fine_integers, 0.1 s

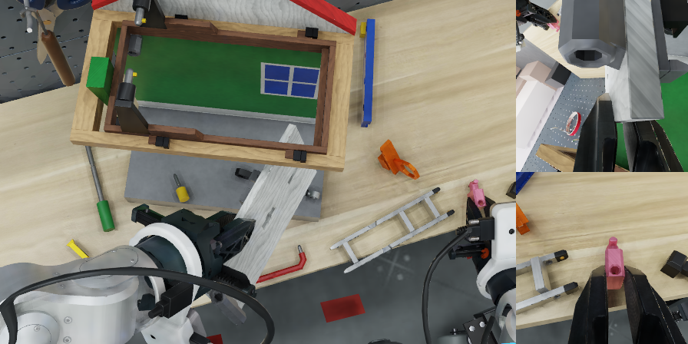R 223 -226 13, 86 -12 -49, -13 -99 0, 12. L 232 45 194, 31 -64 -71, 61 70 -37, 7. Camera 116 59 791, 26 -6 -96, -24 -97 0
22255,-22624,1348,26531,-1738,15423,1181,23159,4461,19427,7093,24053,-7667,698

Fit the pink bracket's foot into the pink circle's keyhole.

22152,-22633,1326,26541,-1741,15409,0,23165,4478,19415,7091,24070,-7654,0
